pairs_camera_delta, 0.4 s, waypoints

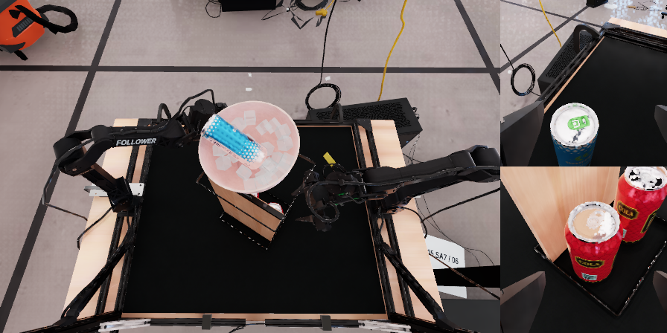R 147 125 794, -75 35 56, -11 -91 41, 77. L -17 -132 855, 83 -15 53, 41 82 -41, 79. Camera 924, -1 -41 -91

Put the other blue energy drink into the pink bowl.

R: position x=+0 y=+0 z=+0 grip=-1 | L: position x=-19 y=+23 z=+50 rotation rx=-0.3 ry=-6.6 rz=-2.4 grip=+1
